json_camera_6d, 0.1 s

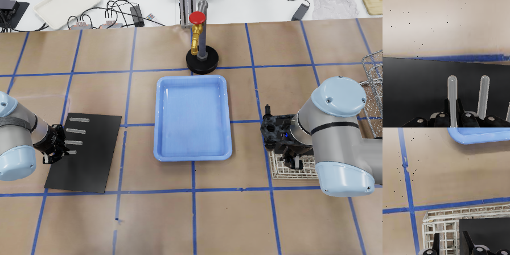R 262 73 697, 4 41 91, 5 -91 41, 30. L -422 80 821, 4 41 91, 1 -91 41, 10. Camera 806, -3 -41 -91
{"right": {"position": [0.262, 0.073, 0.697], "rotation": [-0.998, -0.034, 0.055, 0.054, -0.911, 0.409], "gripper": 0.030}, "left": {"position": [-0.422, 0.080, 0.821], "rotation": [-0.999, 0.005, 0.036, 0.010, -0.912, 0.409], "gripper": 0.010}}

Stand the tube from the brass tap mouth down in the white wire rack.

{"right": {"position": [0.240, -0.002, 0.652], "rotation": [-0.943, -0.288, 0.165, 0.330, -0.867, 0.374], "gripper": 0.030}, "left": {"position": [-0.379, 0.032, 0.764], "rotation": [-0.995, -0.083, 0.061, 0.098, -0.944, 0.314], "gripper": 0.000}}
